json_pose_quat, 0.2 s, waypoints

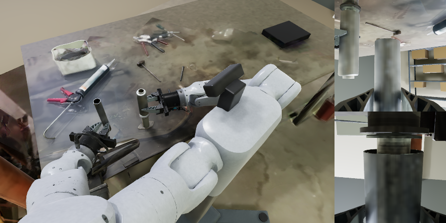R 375 27 150, 47 88 0, -88 47 1, 41. L 336 216 259, 55 -76 -35, 81 59 0, 22. Camera -96 340 840, 44 -42 -80, -69 -72 0
{"right": {"position": [0.375, 0.027, 0.150], "rotation": [0.604, -0.364, 0.607, 0.367], "gripper": 0.041}, "left": {"position": [0.336, 0.216, 0.259], "rotation": [0.510, 0.373, 0.731, -0.259], "gripper": 0.022}}

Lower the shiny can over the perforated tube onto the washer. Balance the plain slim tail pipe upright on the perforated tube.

{"right": {"position": [0.375, 0.027, 0.142], "rotation": [0.606, -0.364, 0.605, 0.367], "gripper": 0.028}, "left": {"position": [0.335, 0.217, 0.259], "rotation": [0.510, 0.374, 0.730, -0.259], "gripper": 0.011}}
